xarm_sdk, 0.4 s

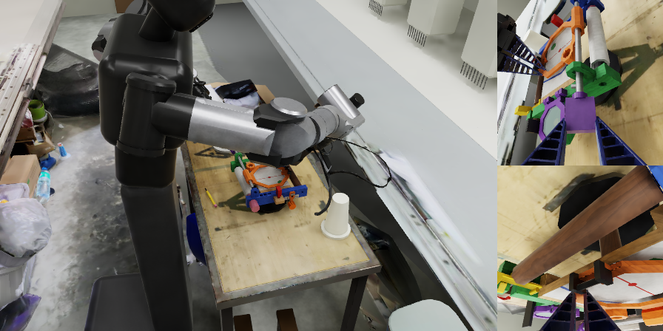R 319 16 114, -43 30 -85, -58 -82 1, 9. L 191 127 120, 49 -80 -36, -72 -13 -69, 28. Camera 113 -981 905, 9 78 -62, 99 -12 0
right.set_servo_cartesian([319.3, 15.5, 113.7, 179.5, 31.6, -35.5])
right.set_gripper_position(75)
left.set_servo_cartesian([190.7, 127.3, 120.5, -117.6, -39.2, -130.2])
left.set_gripper_position(229)

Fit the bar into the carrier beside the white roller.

right.set_servo_cartesian([319.2, 15.5, 113.7, 179.5, 31.7, -35.5])
right.set_gripper_position(0)
left.set_servo_cartesian([192.4, 119.9, 121.2, -117.7, -39.2, -130.3])
left.set_gripper_position(0)
